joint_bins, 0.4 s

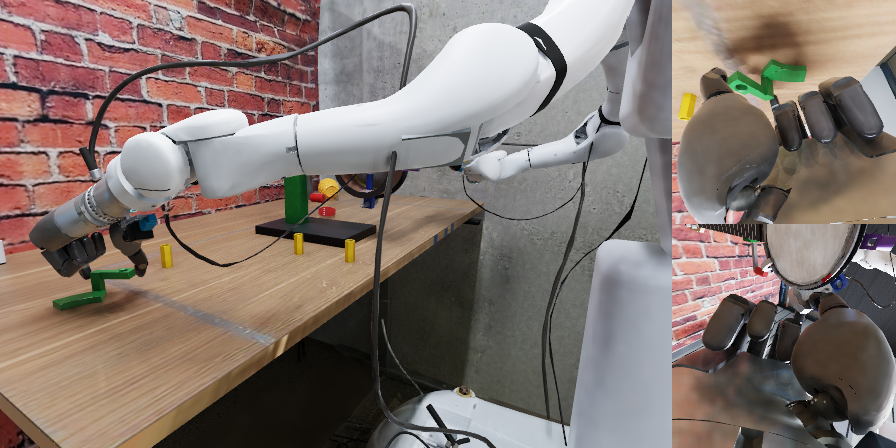R joints -75 -40 0 -96 -53 61 -45, 369 -117 253, 41 86 -31, -57 -3 -82, 10, tips -59 -153 225, -58 -171 225, -30 -140 134, -6 -137 139, 10 -146 127. L joints 41 37 -8 -59 49 -12 -19, 623 533 34, 15 -22 -96, 80 60 -2, 67, tips -69 132 220, -68 213 220, -28 153 120, -7 157 116, 12 161 110. Camera 28 820 242, 52 -83 -22, -85 -53 0

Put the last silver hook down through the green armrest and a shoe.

128 128 128 128 128 128 128 0 128 128 128 128 128 128 128 128 128 128 128 128 128 128 128 129 128 136 109 144 148 115 188 128 128 128 128 128 128 128 128 128 128 128 128 128 128 128
